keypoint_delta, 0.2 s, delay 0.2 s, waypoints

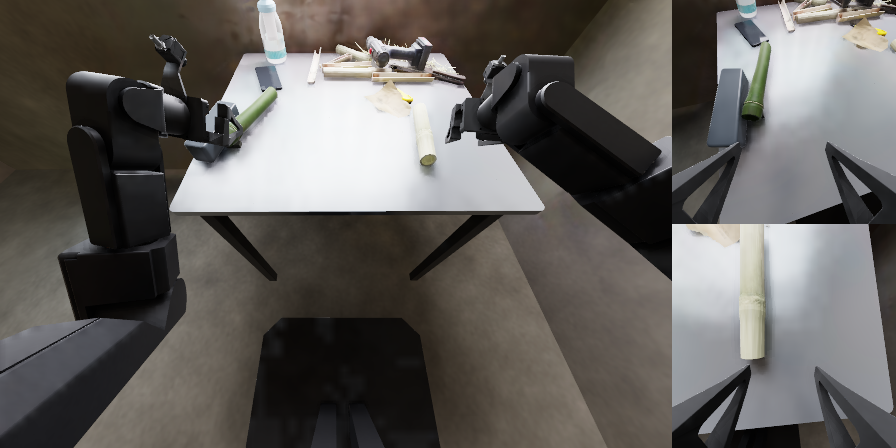R 297 303 403, 6 90 42, 99 -1 -13, 72. L -247 259 386, 19 67 72, 97 0 -25, 99. Base. Camera 396, 0 86 50, 100 0 0

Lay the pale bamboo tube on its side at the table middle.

R500500499496499504505499501 L500500501495500499504501497 B528511500
